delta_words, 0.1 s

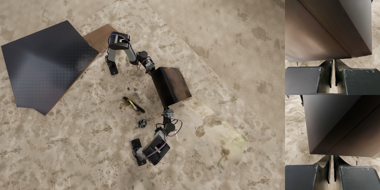R 183 954 128, -2 2 100, 100 -5 2, 5. L 113 962 361, 63 5 -78, -78 4 -63, 4. Camera 1070, 0 98 21, 100 0 0

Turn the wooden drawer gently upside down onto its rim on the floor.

R left 22 down 45 near 4 tipnear 5 ccw 7 close 1 L left 28 down 38 near 13 tipaway 3 cw 8 tipleft 1 open 1
